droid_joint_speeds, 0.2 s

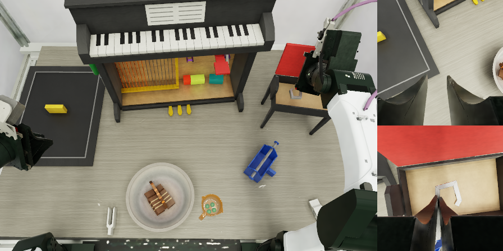R joints -7 95 89 -38 5 6, 438 -373 220, 69 -18 -70, -27 -96 -2, 6. L joints 15 50 59 -48 35 21, 248 281 258, 77 -38 -52, -42 -91 5, 28. Camera 12 -44 826, 43 -2 -90, 0 -100 2

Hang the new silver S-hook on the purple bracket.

[0.22, -0.47, -0.51, 0.36, -0.13, 0.09, 1.00, -0.06, 0.04, 0.30, -0.42, 0.20, -0.15, 0.75]
